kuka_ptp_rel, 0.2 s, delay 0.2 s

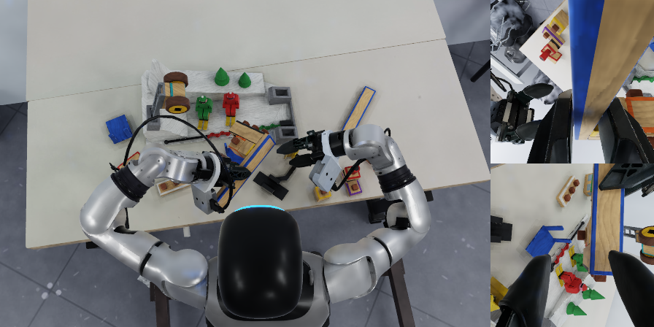R joints -47 -59 16 -1 16 -46 74, 248 -63 180, 0 84 -55, 28 52 80, 44. L joints -83 76 -52 -19 28 -59 -31, 222 29 174, 11 -71 -69, 57 62 -54, 16. Camera -32 36 1013, 31 -1 -95, -4 -100 0

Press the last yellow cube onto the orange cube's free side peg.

R: PTP_REL {A1 7.81, A2 -3.76, A3 -3.95, A4 -8.50, A5 -8.14, A6 -0.45, A7 0.22}
R: GRIP(45.4)
L: GRIP(1.8)
